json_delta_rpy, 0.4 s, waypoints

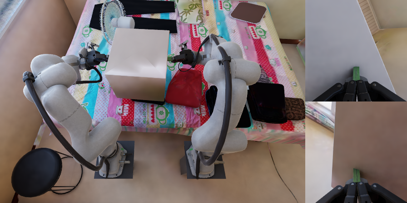R 501 -73 348, -32 89 33, 37 44 -82, 0. L 529 286 338, -10 -93 36, -43 36 83, 0. Camera -195 35 1133, 45 -1 -89, 0 -100 1

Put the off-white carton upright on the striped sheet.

{"right": {"position": {"x": -6.1, "y": 53.2, "z": 17.2}, "rotation": {"roll": 0.4, "pitch": 0.0, "yaw": 1.6}}, "left": {"position": {"x": -10.6, "y": -11.9, "z": 21.0}, "rotation": {"roll": -1.8, "pitch": -1.3, "yaw": 1.3}}}
